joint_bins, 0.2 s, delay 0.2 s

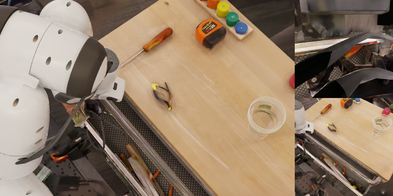R joints 9 23 26 -153 47 170 -11, 285 235 -101, -18 24 -95, 6 97 23, 57. Camera 73 -373 1231, 26 34 -90, 80 -61 0

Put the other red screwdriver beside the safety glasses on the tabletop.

141 129 121 128 128 136 135 163
